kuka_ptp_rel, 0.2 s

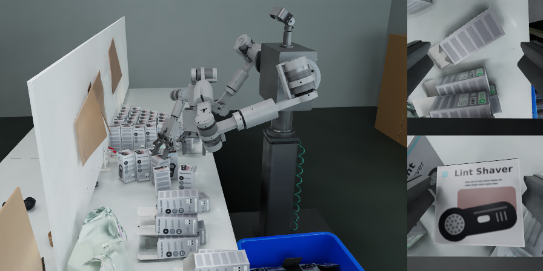R joints 132 -97 -89 -75 16 81 -6, 550 -41 158, 40 42 -82, 56 -82 -15, 73. L joints 19 74 -32 -102 -74 110 10, 388 199 272, 0 0 -100, -97 24 0, 73. Camera 502 1778 935, -9 -94 -34, -100 10 0

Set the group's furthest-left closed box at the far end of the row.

R: PTP_REL {A1 -0.08, A2 0.53, A3 -1.35, A4 0.28, A5 0.74, A6 -0.66, A7 0.87}
R: GRIP(74.2)
L: GRIP(74.2)
